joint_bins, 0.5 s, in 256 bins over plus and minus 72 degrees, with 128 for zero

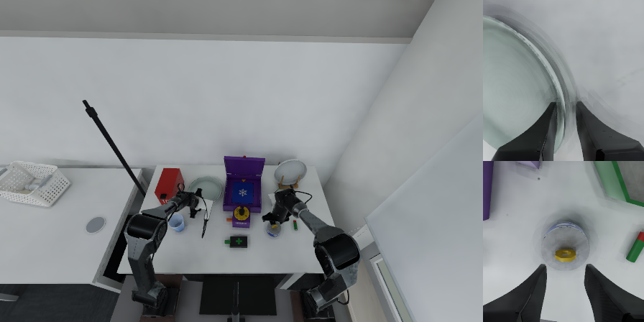R joints 23 97 -65 2 62 7, 282 -175 93, 0 0 -100, 24 -97 0, 36. L joints -14 110 -61 -7 23 92, 405 202 19, 39 -7 -92, -90 17 -39, 18. Camera -96 -5 934, 66 -1 -75, 1 -100 2

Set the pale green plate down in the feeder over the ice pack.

128 128 128 128 128 128 107 128 128 128 128 129 128 0
